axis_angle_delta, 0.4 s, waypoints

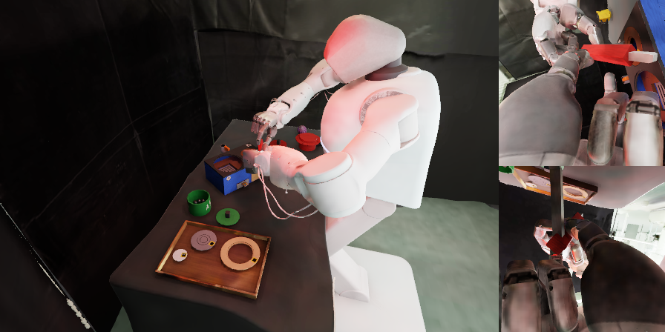R 410 16 197, 11 76 -64, -43 -55 -72, 15, tips -41 -82 195, -40 -105 195, -24 -78 95, -3 -79 90, 15 -86 80. L 403 60 199, -2 -95 -31, 82 16 -55, 33, tips -48 74 196, -47 116 196, -26 77 97, -6 78 92, 12 85 81. Camera 159 968 784, 24 -78 -58, -95 -30 0

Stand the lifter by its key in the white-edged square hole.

right position: 0.0 0.0 0.0; rotation: 0.45 0.37 0.81 0.1; gripper: 0.0; ring: 0.0 0.0 0.0
left position: 0.1 1.4 0.5; rotation: -0.49 -0.64 0.59 0.2; gripper: 3.6; thumb: 0.0 0.1 0.0; ring: 0.0 0.0 0.0
